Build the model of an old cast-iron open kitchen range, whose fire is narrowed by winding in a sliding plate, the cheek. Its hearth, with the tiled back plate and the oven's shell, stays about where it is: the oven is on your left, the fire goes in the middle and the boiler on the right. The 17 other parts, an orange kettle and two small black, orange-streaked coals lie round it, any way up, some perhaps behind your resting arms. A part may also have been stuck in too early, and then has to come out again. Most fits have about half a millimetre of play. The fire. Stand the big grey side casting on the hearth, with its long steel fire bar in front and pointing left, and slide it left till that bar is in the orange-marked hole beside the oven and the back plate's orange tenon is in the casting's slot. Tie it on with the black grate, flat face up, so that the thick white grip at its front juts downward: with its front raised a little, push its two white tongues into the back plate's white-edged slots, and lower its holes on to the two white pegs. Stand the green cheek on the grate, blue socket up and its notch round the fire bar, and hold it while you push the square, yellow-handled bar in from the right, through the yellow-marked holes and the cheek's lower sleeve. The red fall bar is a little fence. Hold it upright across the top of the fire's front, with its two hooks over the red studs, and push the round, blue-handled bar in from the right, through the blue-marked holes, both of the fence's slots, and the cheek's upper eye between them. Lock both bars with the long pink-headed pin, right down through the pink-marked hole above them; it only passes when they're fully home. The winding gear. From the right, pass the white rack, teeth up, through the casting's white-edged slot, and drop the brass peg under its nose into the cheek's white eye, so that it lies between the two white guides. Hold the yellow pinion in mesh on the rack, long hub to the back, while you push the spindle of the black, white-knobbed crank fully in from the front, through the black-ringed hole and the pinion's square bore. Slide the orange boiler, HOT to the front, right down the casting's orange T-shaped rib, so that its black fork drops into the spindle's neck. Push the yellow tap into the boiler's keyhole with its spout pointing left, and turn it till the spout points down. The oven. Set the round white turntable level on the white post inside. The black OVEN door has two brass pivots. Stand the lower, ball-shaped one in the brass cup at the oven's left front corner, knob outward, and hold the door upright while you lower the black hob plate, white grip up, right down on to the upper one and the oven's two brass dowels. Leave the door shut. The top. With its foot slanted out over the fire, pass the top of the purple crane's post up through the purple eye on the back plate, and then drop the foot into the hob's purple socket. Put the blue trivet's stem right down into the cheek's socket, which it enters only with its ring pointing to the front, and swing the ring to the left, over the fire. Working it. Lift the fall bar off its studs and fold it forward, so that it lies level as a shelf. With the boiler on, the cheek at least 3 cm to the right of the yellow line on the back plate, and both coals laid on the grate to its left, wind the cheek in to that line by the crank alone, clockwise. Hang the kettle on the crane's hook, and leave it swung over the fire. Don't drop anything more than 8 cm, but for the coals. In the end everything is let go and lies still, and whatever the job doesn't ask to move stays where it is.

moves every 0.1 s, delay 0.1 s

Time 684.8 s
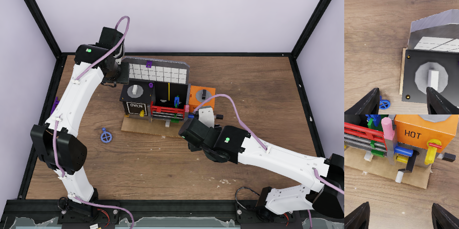C559 R527700348490577563599499517061 L450685395502590544600499497047

R538488486500471507500 L429514493477507506495
R526487495509470509500 L434521492480508503500
R517484501515470511500 L437527494481508501500
R509481506517471511500 L442538496484508498500
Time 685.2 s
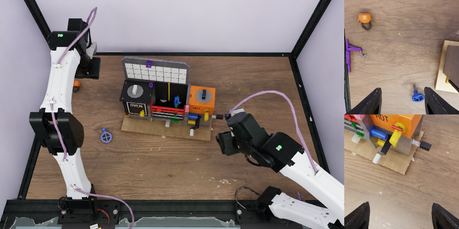C559 R548697344477578559595504531061 L424691399495596527600506501043

R503477508519471511500 L445542503487508497500
R498475509519472511500 L449545504488507496500
R496477508519472510500 L450546507490507495500
R496478506518472510500 L451546507491506495500
